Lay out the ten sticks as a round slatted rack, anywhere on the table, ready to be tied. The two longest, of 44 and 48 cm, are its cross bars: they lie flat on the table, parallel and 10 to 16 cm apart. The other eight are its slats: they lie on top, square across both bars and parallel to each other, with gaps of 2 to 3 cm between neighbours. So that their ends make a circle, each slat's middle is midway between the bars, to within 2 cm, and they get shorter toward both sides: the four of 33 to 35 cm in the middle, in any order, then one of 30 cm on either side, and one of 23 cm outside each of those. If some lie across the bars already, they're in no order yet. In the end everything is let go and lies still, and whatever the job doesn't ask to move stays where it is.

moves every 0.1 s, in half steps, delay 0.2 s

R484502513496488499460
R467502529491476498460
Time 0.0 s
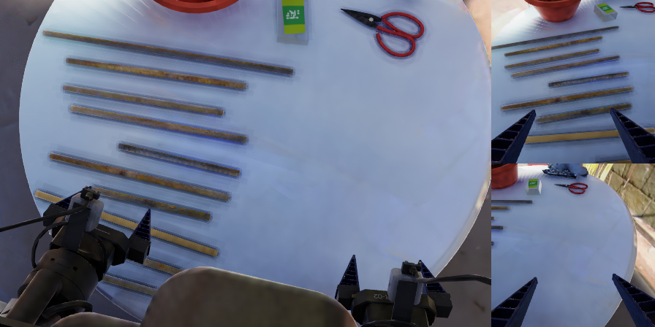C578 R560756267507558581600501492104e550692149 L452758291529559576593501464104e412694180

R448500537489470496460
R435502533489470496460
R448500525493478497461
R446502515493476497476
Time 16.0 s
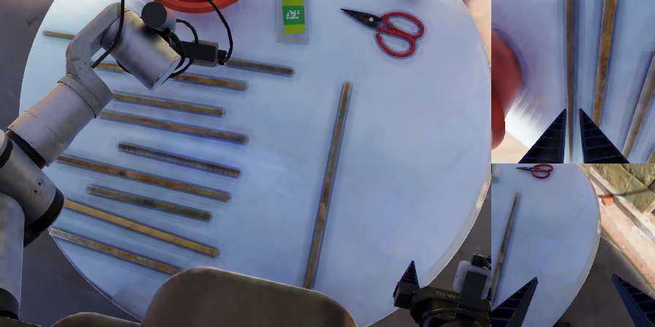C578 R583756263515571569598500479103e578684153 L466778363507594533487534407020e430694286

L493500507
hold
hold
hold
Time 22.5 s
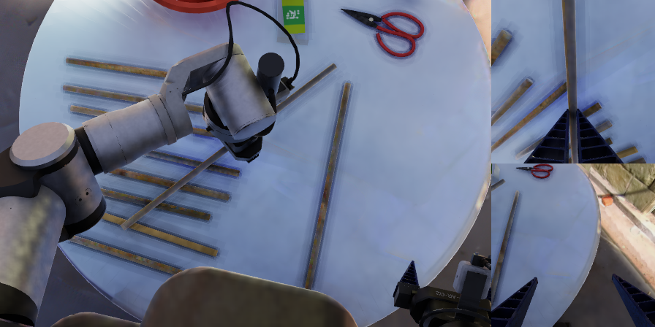C578 R583756263515571569598500479103e578684153 L498778317500600499564499423011e446693287

L527504460491468487490
L525504464491468487490
L521504471491466487490
L519504474493466487490
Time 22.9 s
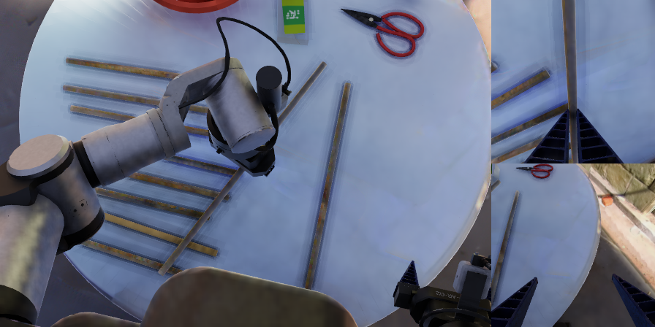C578 R583756263515571569598500479103e578684153 L504779308509599494581489442011e444697284

L514504481495466487490
L513504483495468487490
L510504488496470489490
L508502490496474489490
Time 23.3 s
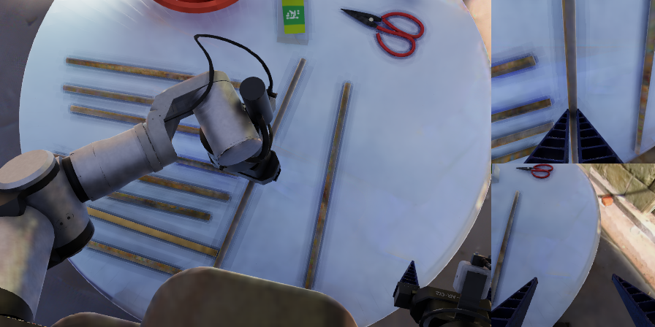C578 R583756263515571569598500479103e578684153 L507780303520598493591479464011e439702280

L504510497498486492490
L500518502
L500518502
L500516498
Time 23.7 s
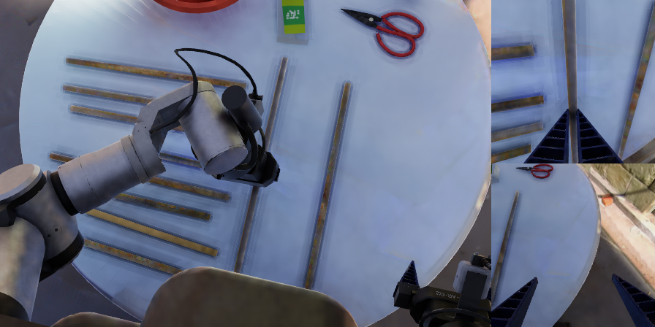C578 R583756263515571569598500479103e578684153 L509781302527596494594473478011e435705276

L498514498
L498512500
L500512500
L500512500
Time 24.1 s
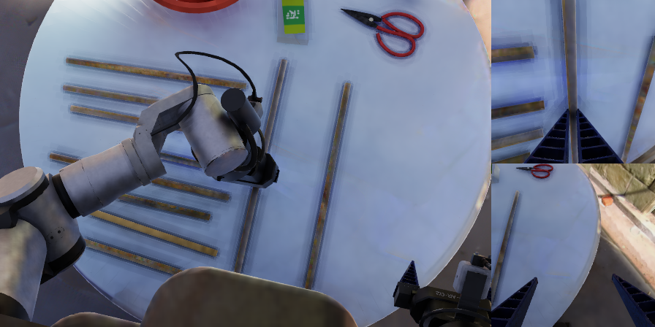C578 R583756263515571569598500479103e578684153 L509784302527596494594472478011e435706276

L500508500500500502514
L500506500500500502511
L498504500500500500508
L494506501
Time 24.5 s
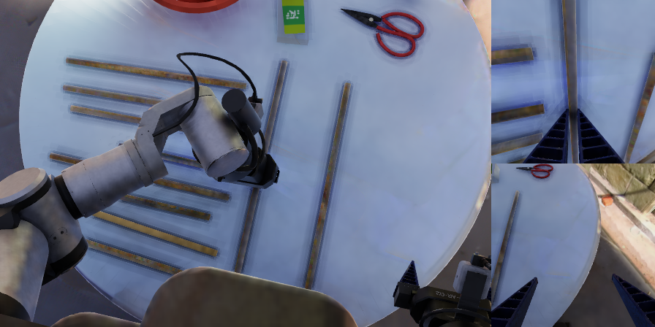C578 R583756263515571569598500479103e578684153 L509786302527596494594473478017e436706275

L494506501
L494506501
L494506501
L494506501
L494506501
L494506501
L488482502
L480458504
L482458510504512499509
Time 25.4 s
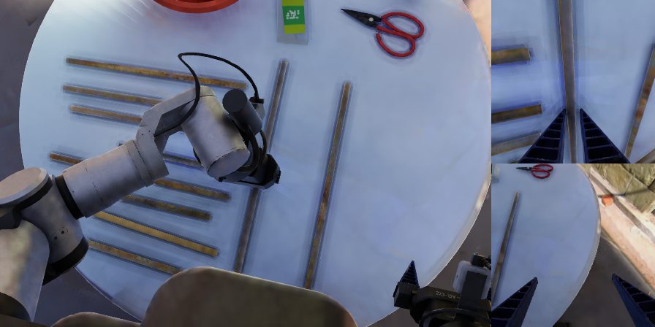C578 R583756263515571569598500479103e578684153 L509785302527596494594473478021e436706276

L482474514508526498509
L472482522508532500505
L462484526510536500500
L457488531510536500500
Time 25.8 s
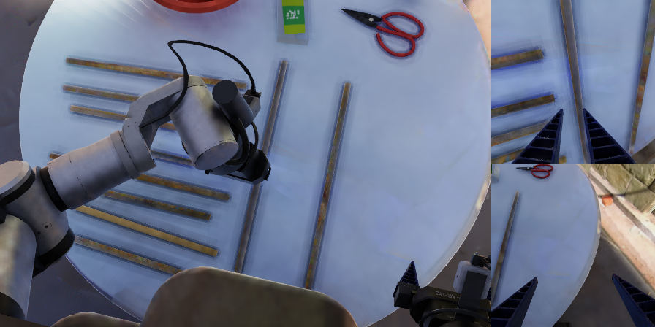C578 R583756263515571569598500479103e578684153 L504779304526596494590473465029e431704278

L459490529510536498500
L459492531510536498500
L459494529510536500500
L459496529510536500500
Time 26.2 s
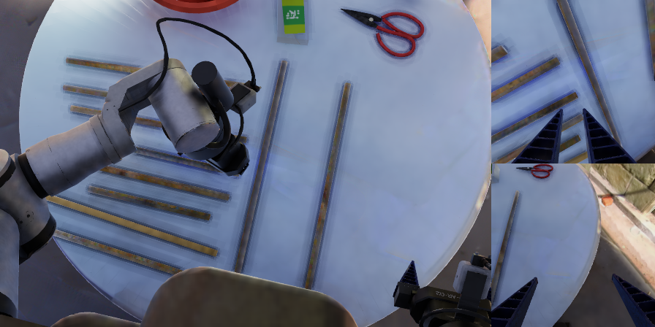C578 R583756263515571569598500479103e578684153 L496776309525597494576476440029e426699281

L457496529510536500500
L457498531510534500500
L459498531510534498500
L457500529510536500500
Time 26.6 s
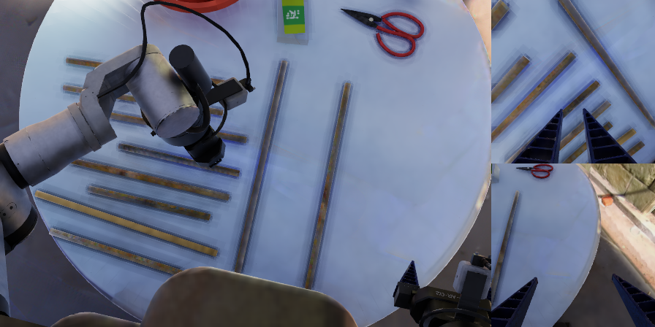C578 R583756263515571569598500479103e578684153 L487776315524597494556481419029e421696282

L455502529510536500500
L459502529508536500500
L455504531510534500500
L457504531510534498500e487498496
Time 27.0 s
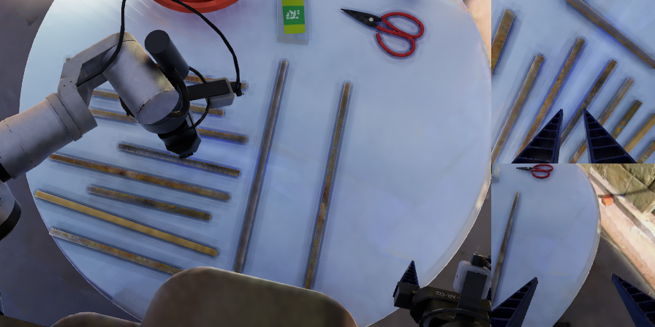C578 R583756263515571569598500479103e578684153 L478776321523597495531487406029e417693283

L458506525508532500500e489500496
L475506515504518501500
L480506514504516499500
L481506516506518499500
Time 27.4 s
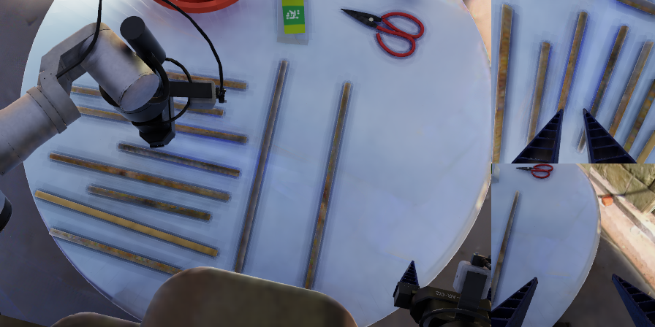C578 R583756263515571569598500479103e578684153 L470777326522597495507494400029e415692283

L477506517506516499500
L482506512504514499500
L487504507502508502500
L491504504502508500500
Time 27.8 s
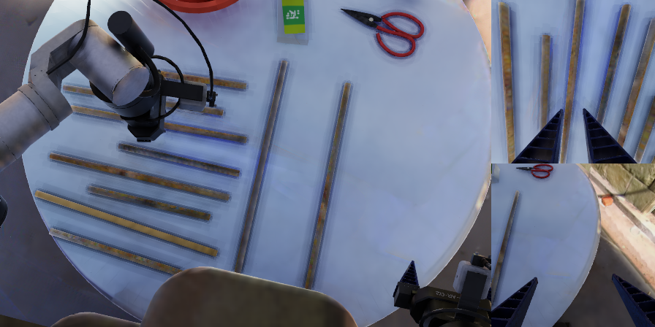C578 R583756263515571569598500479103e578684153 L467778329522597496494497400029e414691283

L491504506502510500500
L489506506502508500500
L491506506502510500500
L491506506502510500500e496484509
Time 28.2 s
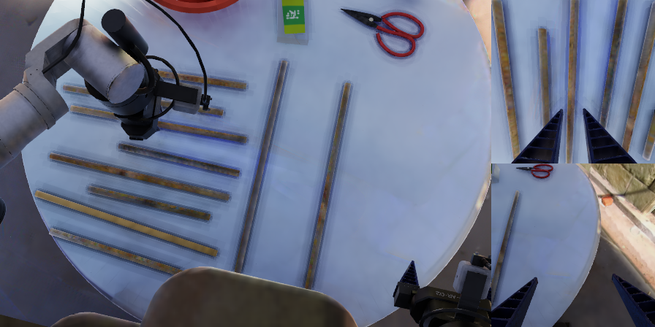C578 R583756263515571569598500479103e578684153 L464779330522597496487499401029e413690283

L493504506502506502500e496482509
L493500506
hold
hold
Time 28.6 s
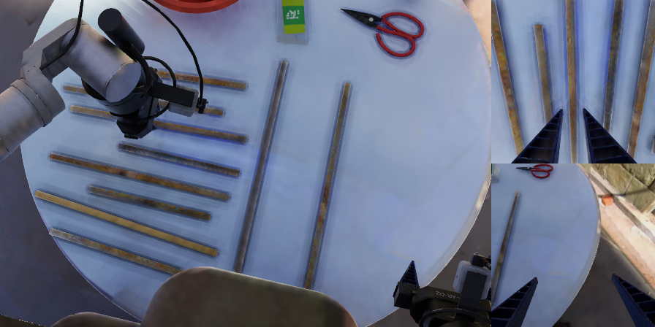C578 R583756263515571569598500479103e578684153 L463780330522598496481500402029e413689284

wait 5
L500518502
L500538502
L499538496
L497528495
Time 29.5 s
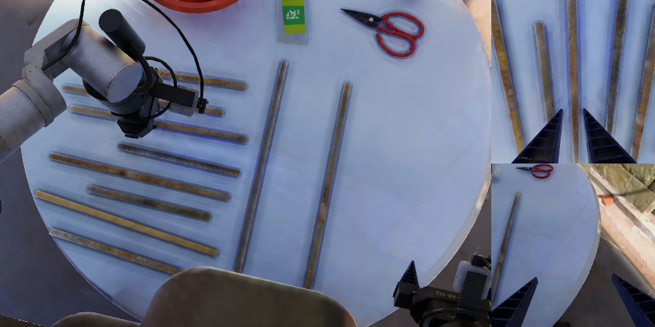C578 R583756263515571569598500479103e578684153 L463782331522598497481501402029e414689284

L498516498500500500492
L500508498500500498492
L498504498500500500474e499490506
L498504498500500500478e499490506
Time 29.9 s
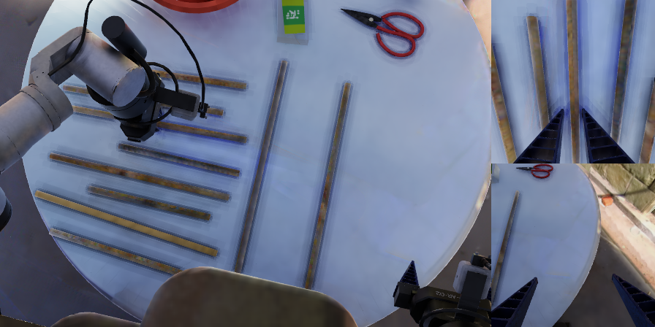C578 R583756263515571569598500479103e578684153 L463786331522598497481501402025e416691284

L500500500
L500500500500500500500
L503500495
L504500497500500498514
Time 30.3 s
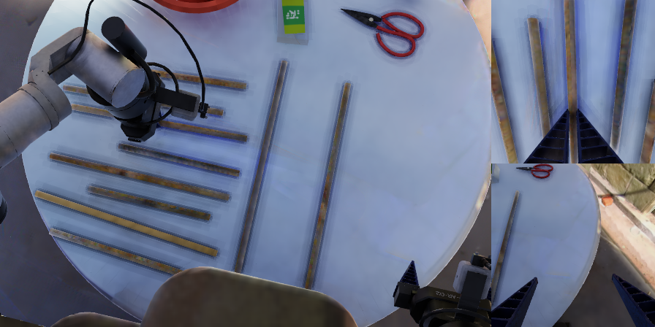C578 R583756263515571569598500479103e578684153 L464786331522597497481501402011e415690285

hold
L500502498500500500496
L500500498500500500488
L500500498498500500493
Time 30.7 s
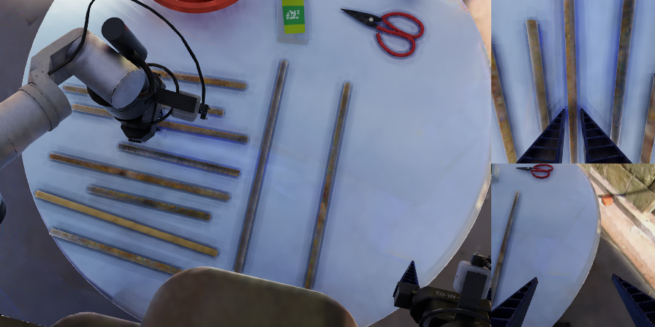C578 R583756263515571569598500479103e578684153 L464786331523597497480502402020e415690284

hold
hold
hold
hold
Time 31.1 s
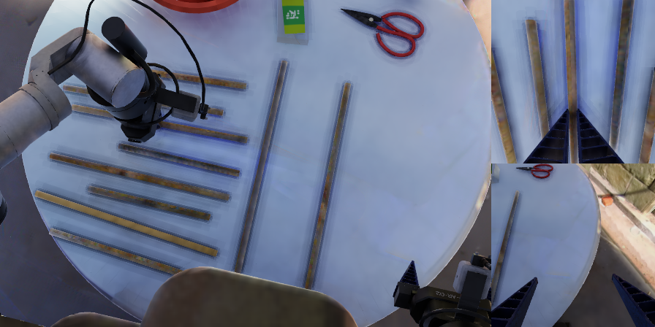C578 R583756263515571569598500479103e578684153 L464786331522597496480501402012e415690285

L502466500
L500430500498498500500
L503446505
L505482503
hold
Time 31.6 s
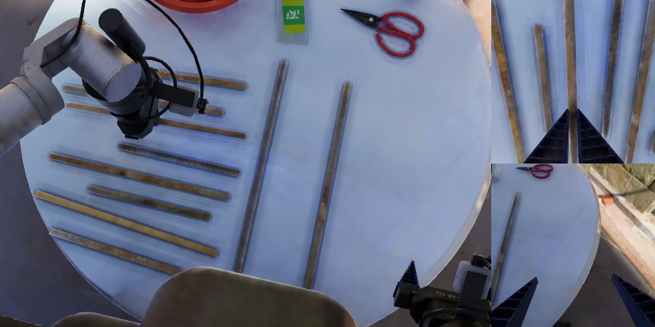C578 R583756263515571569598500479103e578684153 L464779331522597496481500402012e413687285

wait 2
L527492493502500500500
L554482487506502499500
L574480483507504496500
L572486483506502499500
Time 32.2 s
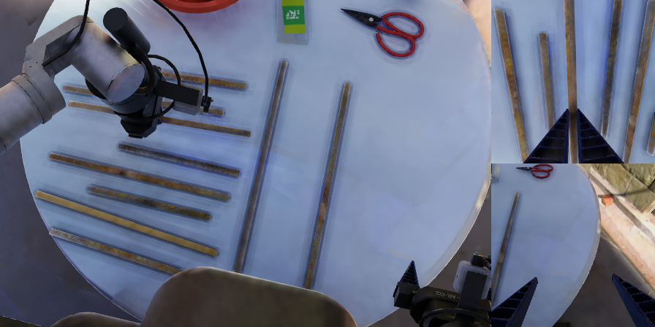C578 R583756263515571569598500479103e578684153 L467776330522597497482501402012e413686286

L568490484506502499500
L566492485506504499500
L568496484506504499500
L568496484506502499500
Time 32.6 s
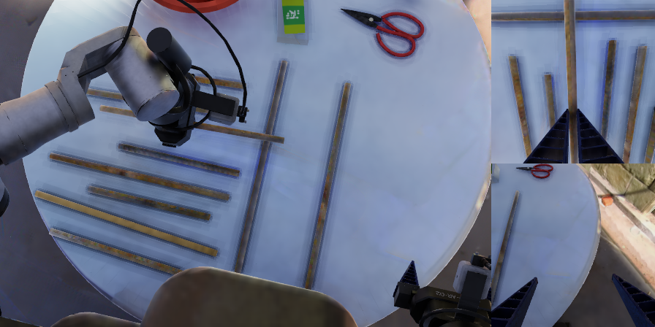C578 R583756263515571569598500479103e578684153 L482774327524597501481506402012e418687287

L566498485506502499500
L568498484506502499500
L566500483506502499500
L564502485506502499500
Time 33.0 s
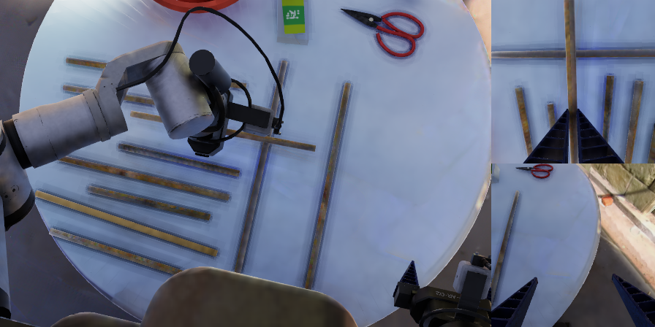C578 R583756263515571569598500479103e578684153 L496773323525597505480510402012e426689288

L566504485506502499500
L565504487506502499500
L565508487506500499500
L565510487508500500500
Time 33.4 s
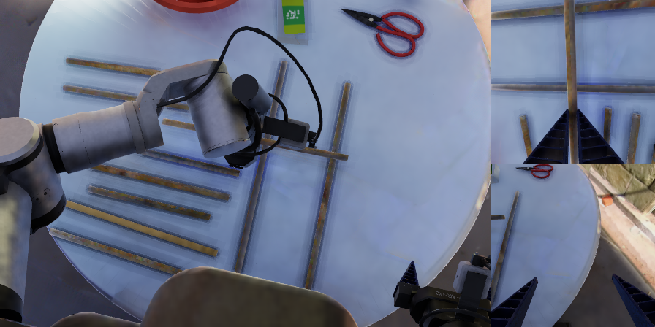C578 R583756263515571569598500479103e578684153 L510774319526596508479514403012e436691288

L560510486506502501500
L535506493
L524510499504500499500
L526514499
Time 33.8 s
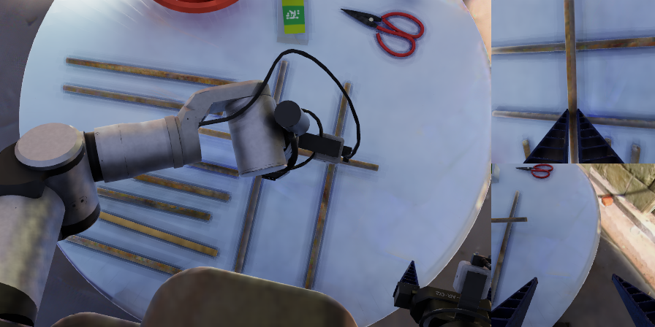C578 R583756263515571569598500479103e578684153 L522776316526596511478517404012e447693287

L531512492504500499500
L520508500
L510512500
L501516504
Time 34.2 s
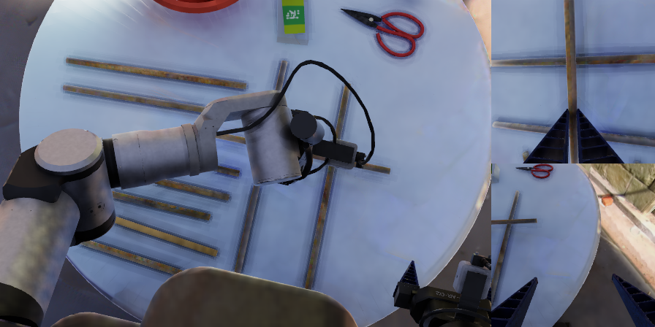C578 R583756263515571569598500479103e578684153 L528778315527595514479520404012e451694285

L498516502
L498514502
L500512502
L498512500
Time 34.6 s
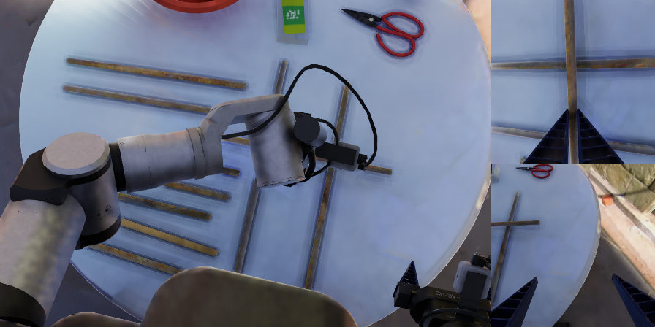C578 R583756263515571569598500479103e578684153 L529780315527595514479520404012e453695284

L498512500
L498510500502500500509
L498506502502500500509
L498502500500502500506e500490508
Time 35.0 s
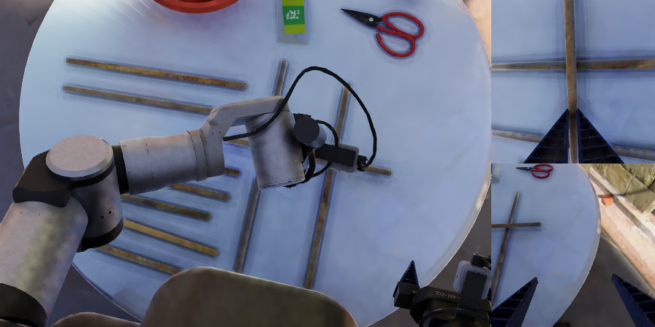C578 R583756263515571569598500479103e578684153 L529782315527595515479520404014e454695283

Le502488508
L497500507
hold
hold
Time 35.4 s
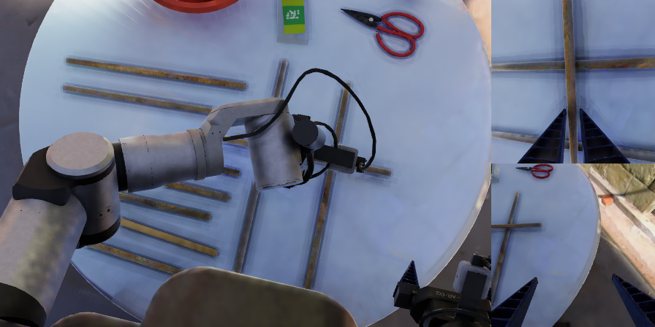C578 R583756263515571569598500479103e578684153 L529783315527595514478521405021e454694284

hold
hold
hold
hold
L499476496
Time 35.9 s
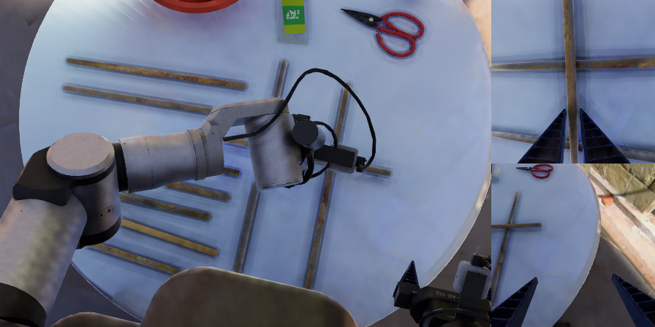C578 R583756263515571569598500479103e578684153 L529783315527595515478521405021e453694284

L498450490
L478452492496500499510
L456468495493502497510
L437484500493502497505
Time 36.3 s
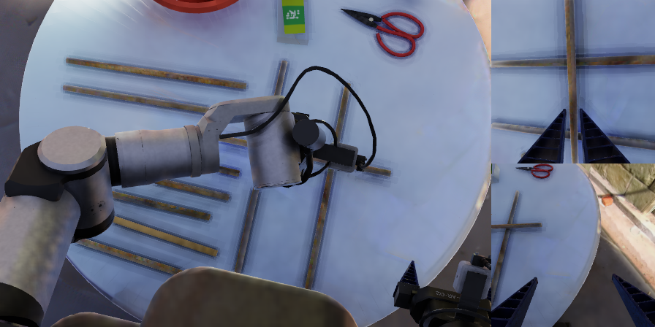C578 R583756263515571569598500479103e578684153 L527777314526595514478520404023e450693286

L436488495491502496500
L434490495491500498500
L436494497493500497500
L434498495493502497500
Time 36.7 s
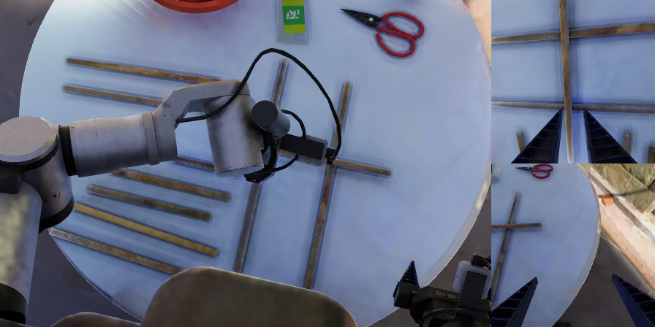C578 R583756263515571569598500479103e578684153 L514774314528596509478515404030e436691288

L434500497491502498500
L434500497491500498500
L433502499493500497500
L432506497493502497500
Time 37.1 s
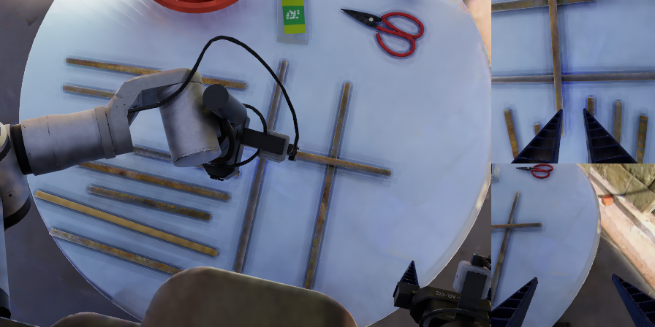C578 R583756263515571569598500479103e578684153 L500773314529596503477510403030e423689287

L436508499493500497500e451502479
L443510499494500499500e461504479
L452510495494500499500
L459508500
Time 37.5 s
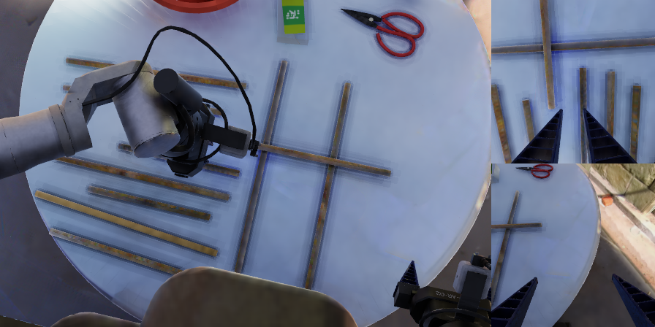C578 R583756263515571569598500479103e578684153 L486775314531595498477506403030e412688284

L474506501498500498500
L482506500496500499500
L484508499
L482508502498498498500
